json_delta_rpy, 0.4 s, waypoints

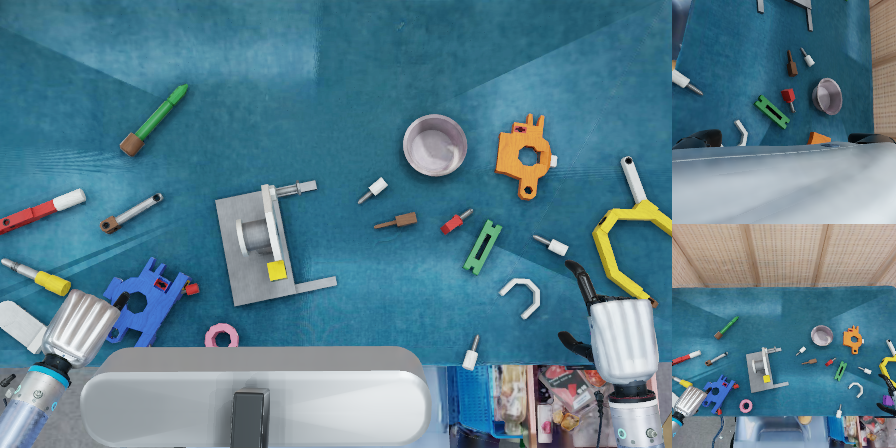R 282 -357 227, 43 54 -72, 83 9 56, 104, tips -24 65 141, -32 154 144, -35 76 91, -47 74 74, -61 70 60. L 245 338 74, -3 -11 -99, 88 -47 3, 86, tips 15 75 140, 29 145 150, 31 83 91, 43 84 73, 56 79 58. Camera 235 -33 1152, 16 0 -99, 1 -100 0

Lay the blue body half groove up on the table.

{"left": {"position": {"x": -2.2, "y": -1.5, "z": -9.5}, "rotation": {"roll": 1.5, "pitch": 1.7, "yaw": -0.5}, "grip": 0.82}}
